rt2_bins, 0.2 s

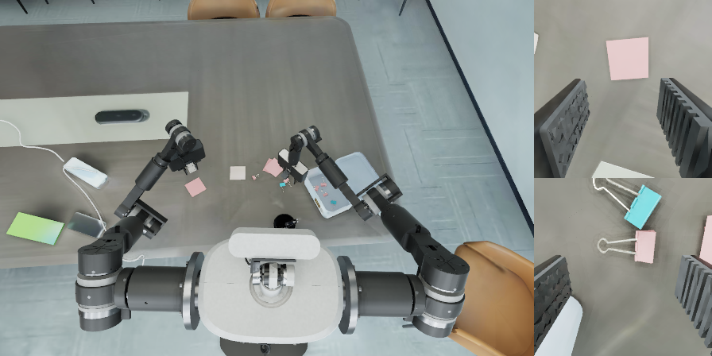R 563 -97 60, 1 0 -100, 71 71 0, 59. L 518 324 192, 0 0 -100, -52 86 0, 40. Camera -109 20 1345, 46 -1 -89, 2 -100 2

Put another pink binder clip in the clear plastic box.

0 128 128 127 128 128 128 67 128 128 128 128 128 128 129
